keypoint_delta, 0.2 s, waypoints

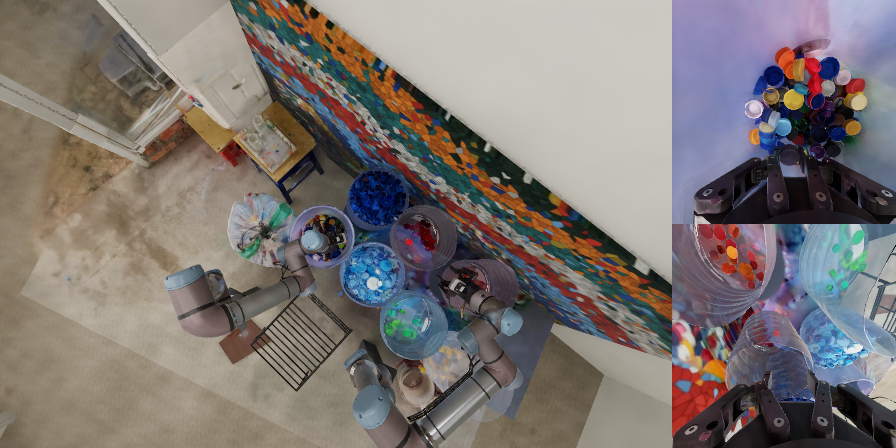R 427 1213 -83, -36 81 45, -83 -7 -55, 59. L -21 1448 18, 24 97 -9, 22 3 98, 31. Camera 1569, 0 100 9, 100 0 0

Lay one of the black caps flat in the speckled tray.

R473502511488497501493497495 L498465509472504477493505537
